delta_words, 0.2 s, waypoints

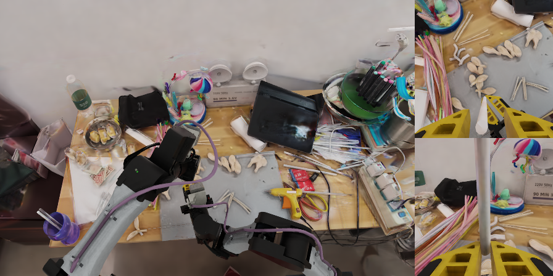R -54 933 368, -28 1 96, 96 0 28, 7. L -56 744 366, 22 78 58, 93 0 -36, 29. Camera 1061, 0 87 50, 100 0 0

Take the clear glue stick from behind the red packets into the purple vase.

R tipaway 0 close 7 L right 1 down 6 away 7 tipnear 1 open 1
